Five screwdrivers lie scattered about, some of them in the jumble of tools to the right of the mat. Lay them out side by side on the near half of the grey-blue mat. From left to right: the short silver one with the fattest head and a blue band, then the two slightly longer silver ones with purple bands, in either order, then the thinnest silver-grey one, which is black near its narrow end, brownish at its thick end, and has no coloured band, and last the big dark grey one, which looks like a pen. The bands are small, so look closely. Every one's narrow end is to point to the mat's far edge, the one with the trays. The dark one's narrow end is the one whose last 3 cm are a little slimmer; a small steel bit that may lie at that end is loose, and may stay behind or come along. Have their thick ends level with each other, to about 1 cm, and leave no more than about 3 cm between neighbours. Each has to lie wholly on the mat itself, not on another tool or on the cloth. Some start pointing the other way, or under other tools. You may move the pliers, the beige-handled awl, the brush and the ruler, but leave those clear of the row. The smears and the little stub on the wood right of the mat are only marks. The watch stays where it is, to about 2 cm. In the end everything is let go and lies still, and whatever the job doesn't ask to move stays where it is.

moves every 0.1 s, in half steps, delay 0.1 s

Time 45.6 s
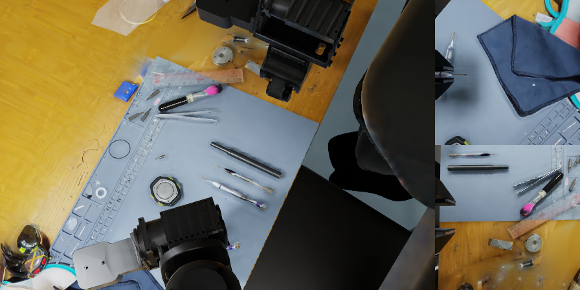C572 R527717342500600500544500590027e586626391 L493732282501600500472501596007e471655208

hold
L502500514501510501494
L510500529501518501494
L513500539501528501494
L513500539500536500494
L511500539499540501494e476478548
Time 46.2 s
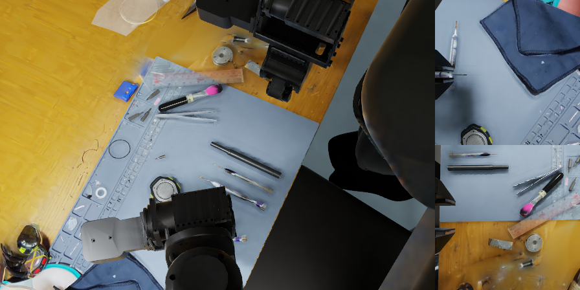C572 R527717342500600500544500590027e586626391 L495732288501600500488500599007e469654213

L511500539500540503494e474476552
L510498542500542503494
L512500540501540501494
L510502542501540501494
L511504539500540500494
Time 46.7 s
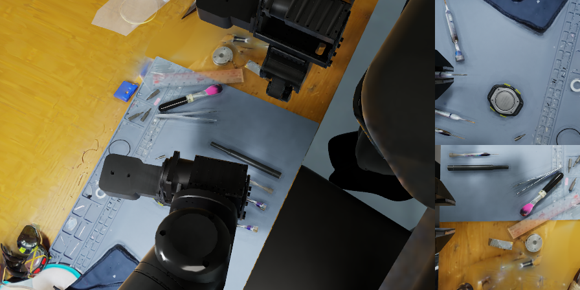C572 R527717342500600500544500590027e586626391 L500732298500600500525500597007e465650224

L508510536501530501494
L504516529500518503494
L506516519499510501494e498490537
L502516511e496488525
L496516504
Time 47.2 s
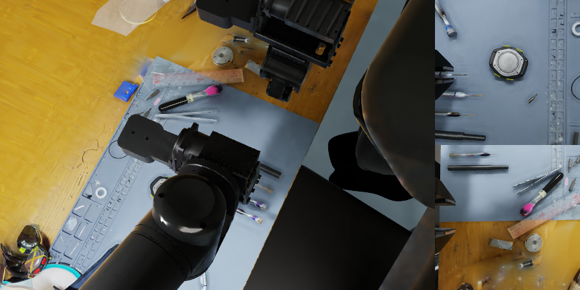C572 R527717342500600500544500590027e586626391 L502735305500600500543500590007e464648233

L499516499
L500512500
L501512499
L503512500
L503514500
